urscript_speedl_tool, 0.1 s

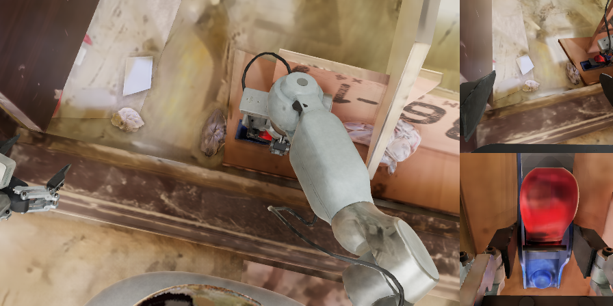R 102 1441 353, -3 100 4, 25 -3 97, 44. L -286 1065 241, 40 60 69, 88 -4 -48, 92. Camera 1477, 0 98 22, 100 0 0

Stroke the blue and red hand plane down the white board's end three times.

speedl(in_tool([0.004, -0.003, -0.082, -0.19, 0.02, 0.00]), a=5) # right
rq_move(254) # right
speedl(in_tool([0.000, 0.000, 0.000, 0.00, 0.00, 0.00]), a=5) # left
rq_move(0) # left
